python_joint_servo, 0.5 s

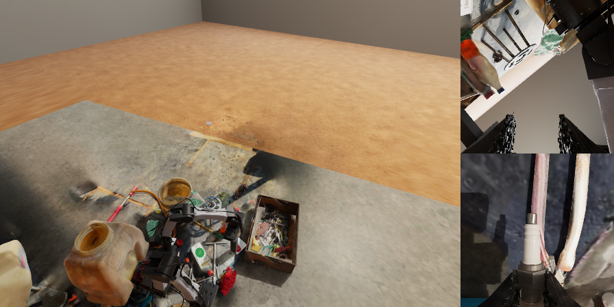R joints 29 163 99 -21 -8 103, 384 5 83, 0 14 -99, -96 -27 -4, 19. L joints 6 111 23 22 67 -72, 255 97 326, 25 -91 -34, 76 -4 65, 33. Camera -241 499 1572, 27 -72 -64, -94 -35 0
right.servo_j([0.503, 2.852, 1.729, -0.370, -0.133, 1.801])
right.gripper.move(0.019)
left.servo_j([0.105, 1.937, 0.406, 0.385, 1.170, -1.253])
left.gripper.move(0.033)

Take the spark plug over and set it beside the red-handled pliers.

right.servo_j([0.502, 2.909, 1.749, -0.391, -0.106, 1.810])
right.gripper.move(0.000)
left.servo_j([0.105, 1.937, 0.406, 0.385, 1.170, -1.255])
left.gripper.move(0.034)
